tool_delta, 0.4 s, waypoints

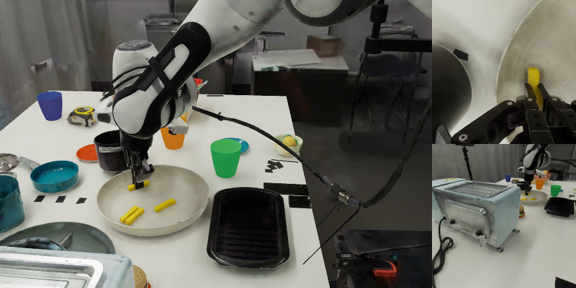R -187 545 857, -8 99 12, 53 14 -84, 9. Camera 566, 0 46 89, 100 0 0

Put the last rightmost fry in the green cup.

R516491405497500500492
